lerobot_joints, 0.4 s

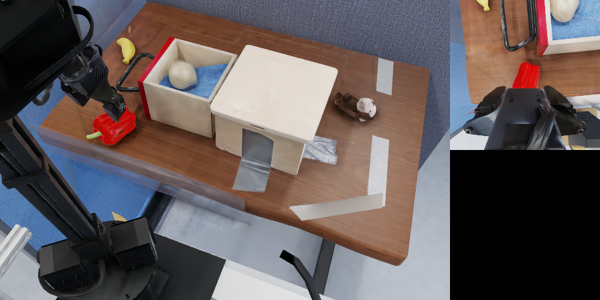R joints 44 -9 46 -15 38 57, 196 157 88, 27 6 -96, -2 -100 -7, 55. Camera -81 -176 520, 53 25 -81, 43 -90 0
{"j1.pos": 44.0, "j2.pos": -9.1, "j3.pos": 46.2, "j4.pos": -15.1, "j5.pos": 37.9, "j6.pos": 57.1, "grip.pos": 98}

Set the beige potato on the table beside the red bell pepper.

{"j1.pos": 36.4, "j2.pos": -10.4, "j3.pos": 42.1, "j4.pos": -9.3, "j5.pos": 42.1, "j6.pos": 29.0, "grip.pos": 100}
